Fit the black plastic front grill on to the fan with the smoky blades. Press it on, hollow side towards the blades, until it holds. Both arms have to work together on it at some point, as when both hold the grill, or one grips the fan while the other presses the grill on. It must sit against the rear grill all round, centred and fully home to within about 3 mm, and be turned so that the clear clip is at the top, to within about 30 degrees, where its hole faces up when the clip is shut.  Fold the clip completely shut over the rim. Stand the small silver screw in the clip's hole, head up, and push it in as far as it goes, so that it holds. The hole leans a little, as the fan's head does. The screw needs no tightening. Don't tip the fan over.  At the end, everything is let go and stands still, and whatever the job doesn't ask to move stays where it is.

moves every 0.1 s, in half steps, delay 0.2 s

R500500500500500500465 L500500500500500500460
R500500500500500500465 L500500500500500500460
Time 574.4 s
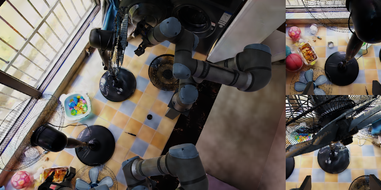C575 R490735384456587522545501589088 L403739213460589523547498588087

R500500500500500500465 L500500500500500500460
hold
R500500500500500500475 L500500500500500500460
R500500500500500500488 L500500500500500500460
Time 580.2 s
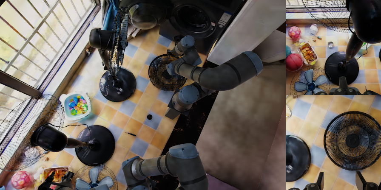C575 R557834418486597518598516493052 L403739213460589523547498588000

R650636467491558509500
R627612460493548508500
R595582462494536505500
R561554474497524504500
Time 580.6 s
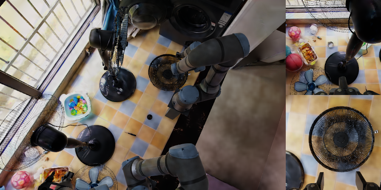C575 R576853418487598517593518467052 L403739213460589523547498588000

R536530483498514501500
R518516491500508500500
R509508496
R504504498
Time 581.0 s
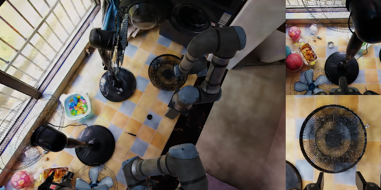C575 R585860414487598517588519456052 L403739213460589523547498588000

hold
hold
hold
hold
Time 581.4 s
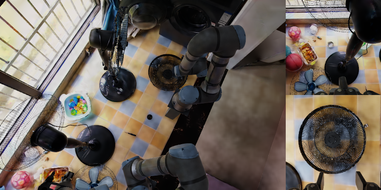C575 R586861414488598518587519455052 L403739213460589523547498588000

L500500504
L496502515496504502500
L491502533492508506500
L485504558487514510500
L481504586484518517500
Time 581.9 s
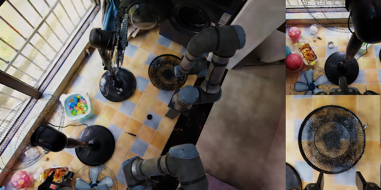C575 R586861414488598518587519455052 L403739214460589523548499588000

L481500615482522524500
L487496646483524530500
L497490672488526536500
L512482694495526540500
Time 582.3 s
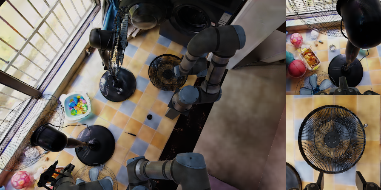C575 R586861414488598517587519455052 L401739223456588520554507584000

L532474708501526544500
L552468714507526543500
L572464709513526542500
L586464696518524538500
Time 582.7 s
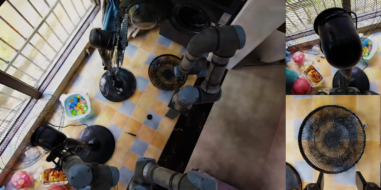C575 R586861414488598517587519455052 L401737245445581522560520577000

L592466671520520533500
L586470641521518526500
L570478602517512518500
L549486566512508512500
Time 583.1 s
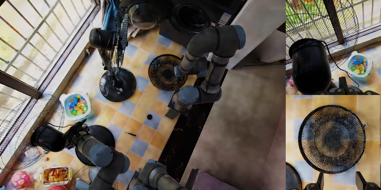C575 R586861414488598517587519455052 L410733268436569533564525572000

L529492537507504506500
L516496519
L507500510
L503500505
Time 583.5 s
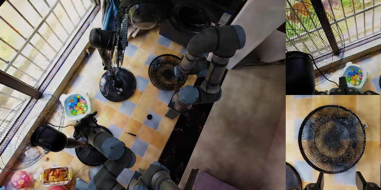C575 R586861414488598517587519455052 L417731278433563539566525571000

hold
hold
hold
hold
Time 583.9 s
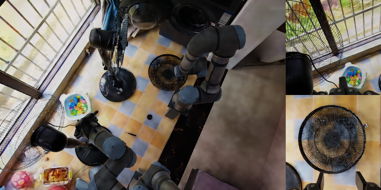C575 R586861414488598518587519455052 L417731279433563540566525571000

hold
L500498504499502503500
L504498522498504505500
L513494551497510512500
L528492587496514520500
L547490624495520527500
L572490658496524533500
L607492684498528538500
